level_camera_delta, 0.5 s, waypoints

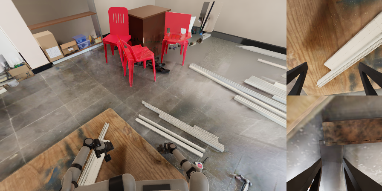R 213 1350 525, 0 100 1, -14 -1 99, 35. L -324 1056 406, 0 100 -1, -84 0 -54, 89. Camera 1340, -2 71 70, 100 3 0

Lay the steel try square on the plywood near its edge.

R485432493500498500465 L500500500500500500500
